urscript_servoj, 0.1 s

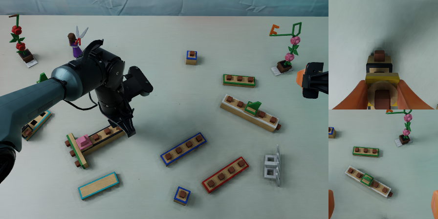R joints -6 58 -65 3 63 -2, 264 -309 313, 64 -3 -77, -5 -100 0, 100. L joints -35 111 -77 -3 61 27, 308 91 74, 1 -1 -100, -86 -52 0, 30. Camera -11 -3 706, 48 -3 -88, -2 -100 2
servoj([-0.1004, 1.0158, -1.1270, 0.0447, 1.0911, -0.0299]) # right
rq_move(0) # right
servoj([-0.6053, 1.9297, -1.3513, -0.0481, 1.0674, 0.4721]) # left
rq_move(177) # left

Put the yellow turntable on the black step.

servoj([-0.6003, 1.9237, -1.3413, -0.0467, 1.0540, 0.4798]) # left
rq_move(255) # left
